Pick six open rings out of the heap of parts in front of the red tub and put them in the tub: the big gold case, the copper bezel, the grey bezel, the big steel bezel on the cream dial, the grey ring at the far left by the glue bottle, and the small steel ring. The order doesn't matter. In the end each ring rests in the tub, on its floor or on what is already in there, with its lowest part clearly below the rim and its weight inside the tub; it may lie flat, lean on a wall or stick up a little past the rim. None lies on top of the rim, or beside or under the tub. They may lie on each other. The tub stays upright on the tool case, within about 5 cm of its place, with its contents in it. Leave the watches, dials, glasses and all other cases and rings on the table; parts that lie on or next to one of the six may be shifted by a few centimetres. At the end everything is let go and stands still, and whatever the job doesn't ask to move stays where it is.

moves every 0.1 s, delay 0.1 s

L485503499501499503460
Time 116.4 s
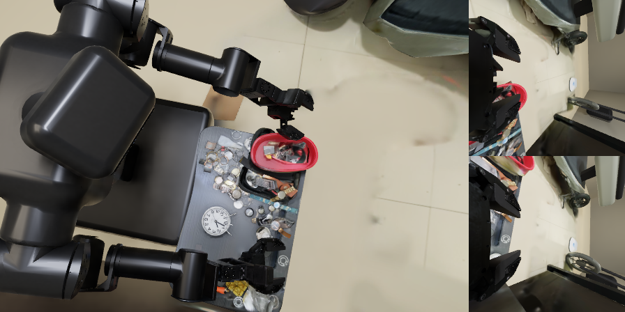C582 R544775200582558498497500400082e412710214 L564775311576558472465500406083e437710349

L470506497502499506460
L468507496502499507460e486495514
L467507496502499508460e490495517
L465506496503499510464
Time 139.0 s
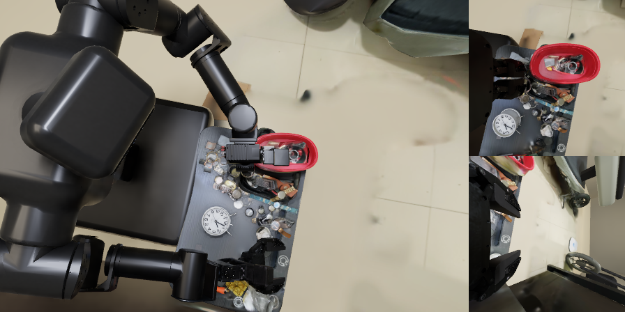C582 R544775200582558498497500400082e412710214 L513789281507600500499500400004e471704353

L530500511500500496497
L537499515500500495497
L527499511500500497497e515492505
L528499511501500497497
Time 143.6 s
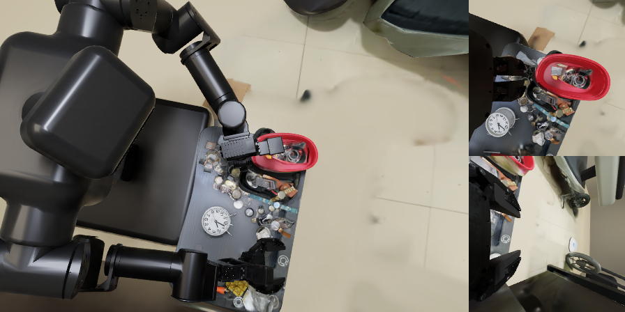C582 R544775200582558498497500400082e412710214 L506792284504600500519499402012e463706355

L484523497500497502500
L479527498500497503500
L483520498500498503500
L490517499
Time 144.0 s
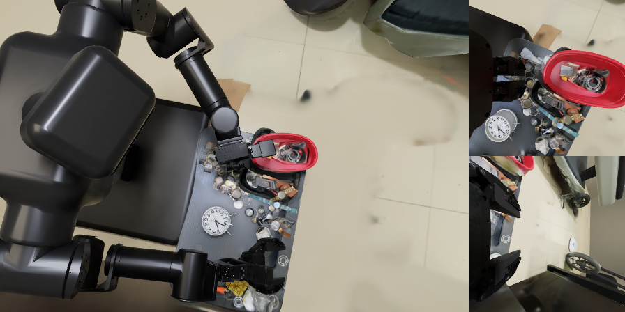C582 R544775200582558498497500400082e412710214 L500800282501600500522499403012e460707353

L495516500
L496514501
L498511500
L499508499
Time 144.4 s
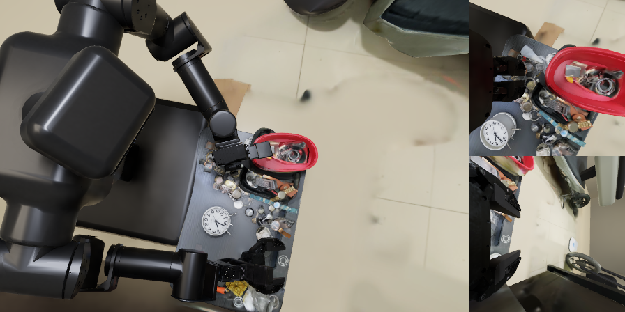C582 R544775200582558498497500400082e412710214 L498806282500600500523500403012e459708351

L499508500
L499508500
L499507500
L499506500
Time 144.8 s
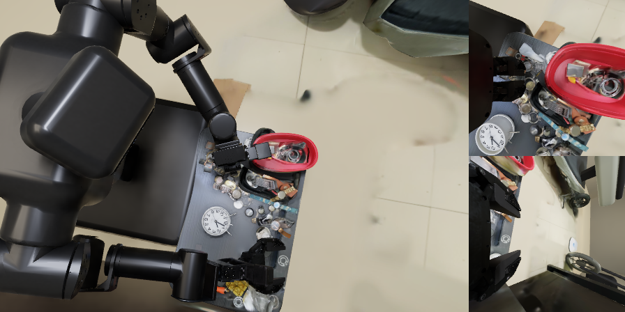C582 R544775200582558498497500400082e412710214 L497809282500600500523500403012e460708350

L500504500e505499501
Le505499501
hold
hold
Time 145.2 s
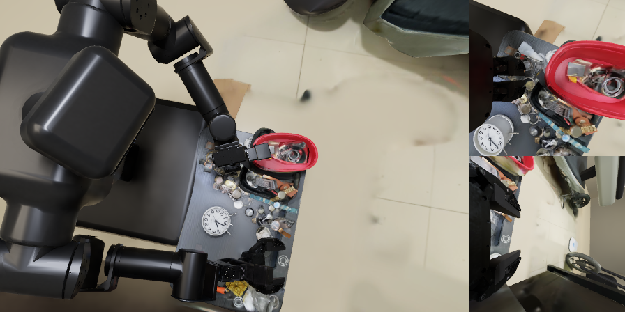C582 R544775200582558498497500400082e412710214 L497810281500600500523500403012e461708349

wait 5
L501505501500499500500
L502509501500498500500
L503510501500497500500
L503508499
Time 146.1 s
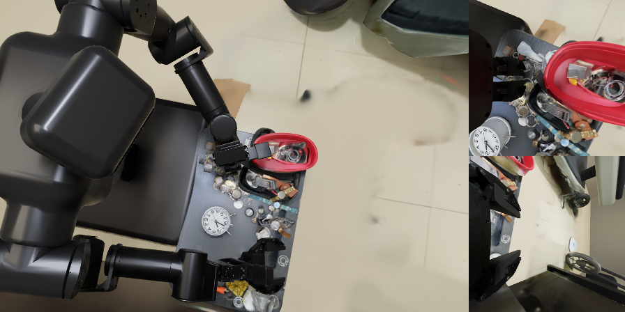C582 R544775200582558498497500400082e412710214 L498813282500600500525500403012e461708349

L503507500500498500500
L502504499
L502504499
L502505499500499500500
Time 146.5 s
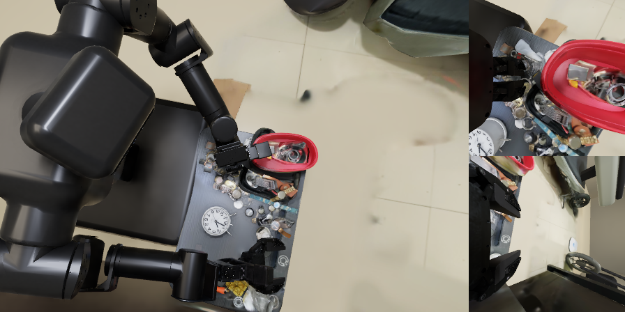C582 R544775200582558498497500400082e412710214 L498815282500600500527500404012e461708347

L501505500
L500503499
hold
hold
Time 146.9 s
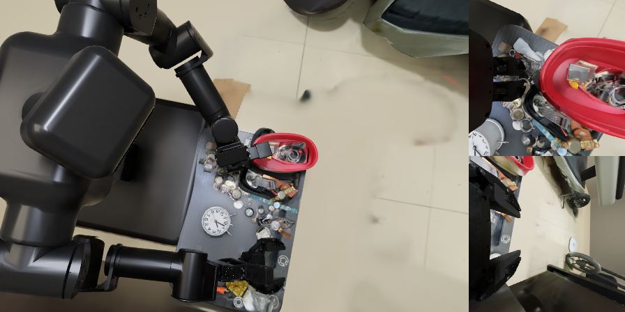C582 R544775200582558498497500400082e412710214 L499817282500600500528500404012e461708346

hold
hold
L500499499500500500488
L500499500500500500488
L500500500500500500492
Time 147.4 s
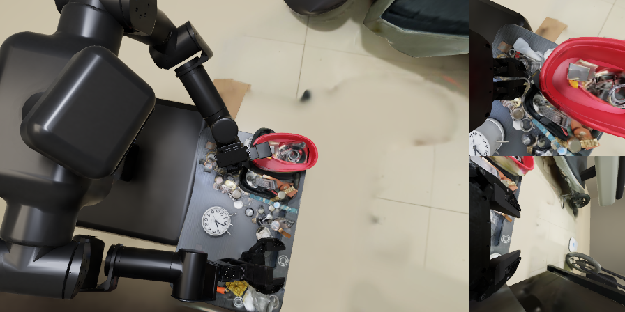C582 R544775200582558498497500400082e412710214 L499817282500600500528500404007e461708346

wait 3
L500499500
L500498500
L500493500
L500488501
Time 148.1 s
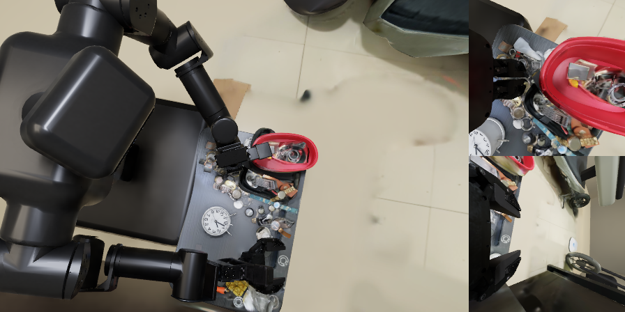C582 R544775200582558498497500400082e412710214 L499816282500600500527500404005e461708346

L500481501
L499477500
L499485500
L499495500
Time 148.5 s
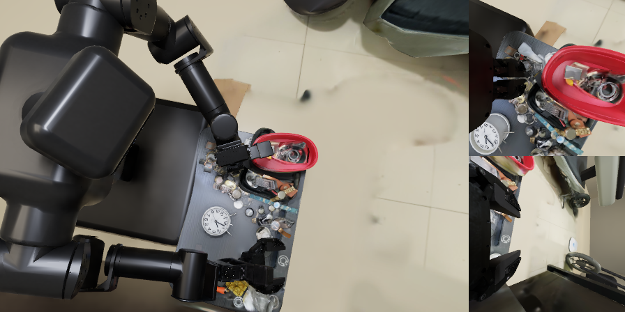C582 R544775200582558498497500400082e412710214 L499809282500600500527500404005e461708349

L498500502
L499500501
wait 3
L499481500
L500462500
L513453501499502497496
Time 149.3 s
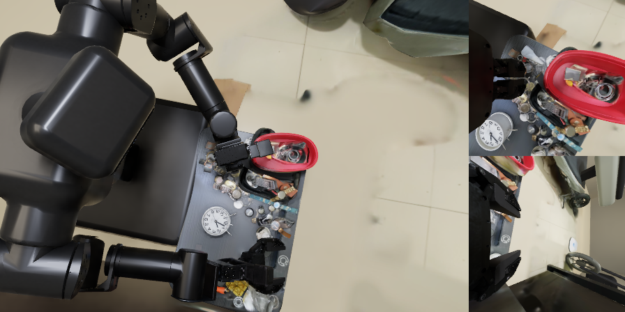C582 R544775200582558498497500400082e412710214 L498803283499600501527501404005e460707352

L524454506500504495496
L533472510501505495496
L538488509500504496496
L539496512500504496496
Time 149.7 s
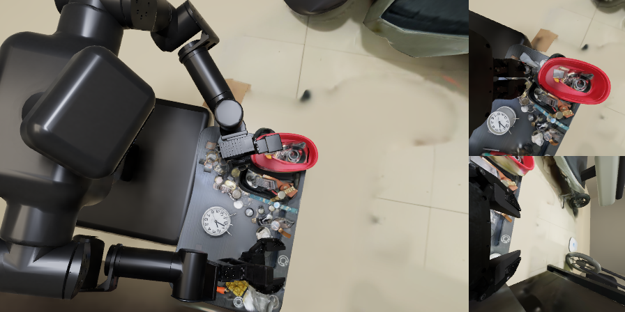C582 R544775200582558498497500400082e412710214 L507790285504600501523500403005e463705357

L528497509500503497496
L528498508501503497496
L531500509500503497496
L539499512500503496496
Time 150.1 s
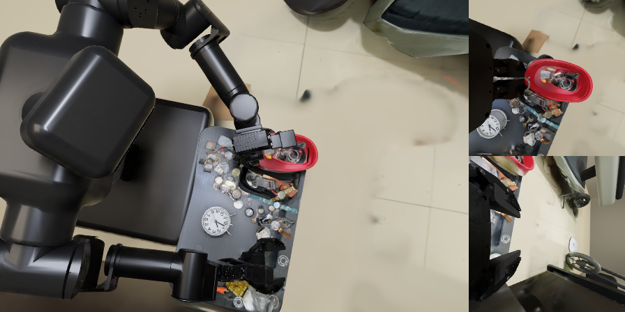C582 R544775200582558498497500400082e412710214 L518789289508600501518500402005e470703358

L528499509501503497496e519491501
L527505506501503498496
L528513505500503498496
L530514508501502498496
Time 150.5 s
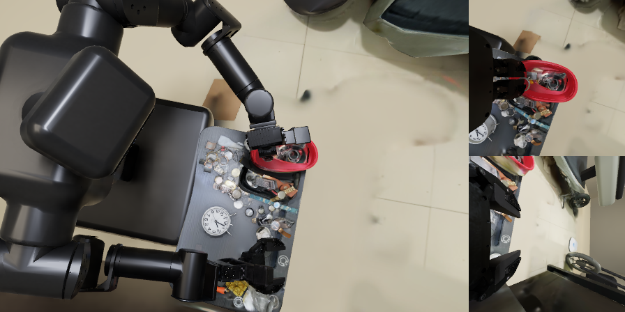C582 R544775200582558498497500400082e412710214 L530791293511599501515500401005e477700358

L523510505501502498496
L514511501
L509513499
L505513499
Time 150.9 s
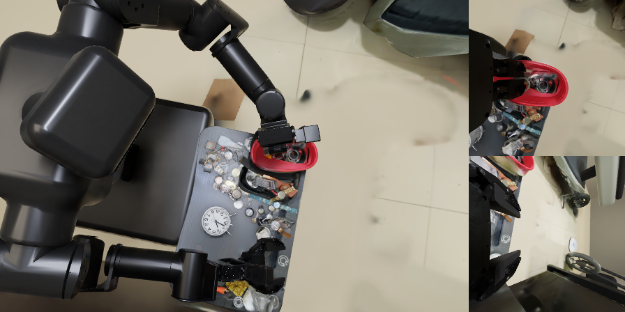C582 R544775200582558498497500400082e412710214 L538796295513599502513500401005e481698354

L505510498
L504508499
L504507498
L504506499
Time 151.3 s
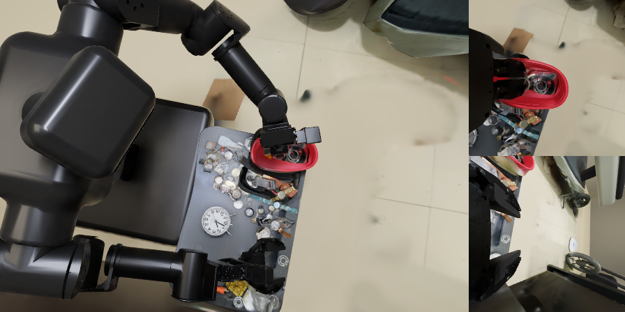C582 R544775200582558498497500400082e412710214 L539800295513599502513500401005e483698351

L503506498
L503506499
L502504498
L502501498
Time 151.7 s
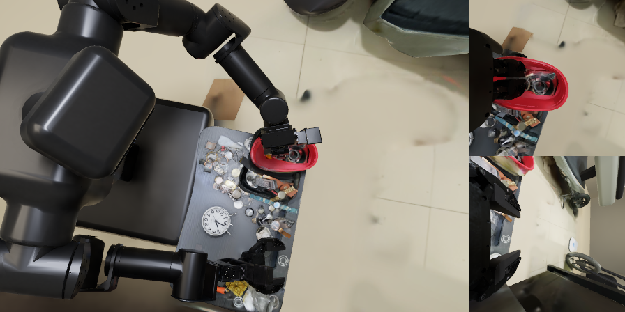C582 R544775200582558498497500400082e412710214 L540803295513599502513500401005e484698349

L501499498
hold
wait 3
L501499499500501499514
L500499499500501499508
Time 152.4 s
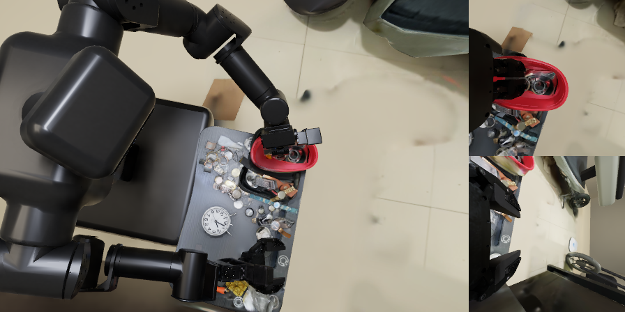C582 R544775200582558498497500400082e412710214 L541803295513599502512500401006e484698349

L492483501500502500505
L484468503
L475471501500505501500
L467482500500508502500
